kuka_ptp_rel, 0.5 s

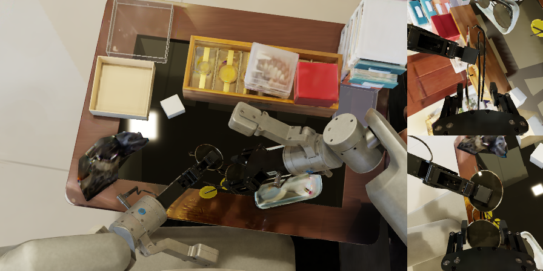R joints 9 41 -37 -102 15 46 54, 287 -71 157, -5 67 -74, 87 -33 -37, 49. L joints -29 46 97 -111 56 34 -5, 303 -13 164, 63 -63 -46, -20 44 -88, 41. Camera 159 -9 1157, 19 0 -98, -2 -100 0

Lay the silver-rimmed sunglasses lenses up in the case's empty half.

R: PTP_REL {A1 4.14, A2 8.38, A3 -4.87, A4 2.88, A5 -8.32, A6 -12.81, A7 7.52}
R: GRIP(43.2)
L: PTP_REL {A1 0.16, A2 14.44, A3 -3.64, A4 -14.12, A5 -15.17, A6 -5.49, A7 -0.68}
L: GRIP(44.3)
